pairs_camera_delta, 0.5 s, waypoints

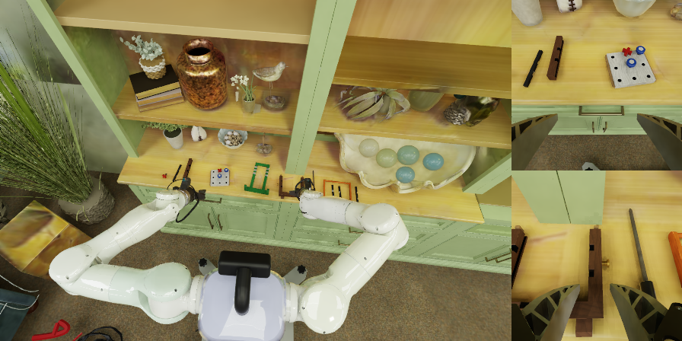R 235 99 1340, 4 -13 99, 100 7 -3, 29. L -284 89 1235, 8 -13 99, 99 11 -6, 78. Camera 1222, 1 -54 -84

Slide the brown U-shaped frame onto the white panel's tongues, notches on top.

R: position x=+0 y=+4 z=+16 rotation rx=+0.0 ry=+0.1 rz=-0.4 grip=-1 | L: position x=+0 y=+0 z=+0
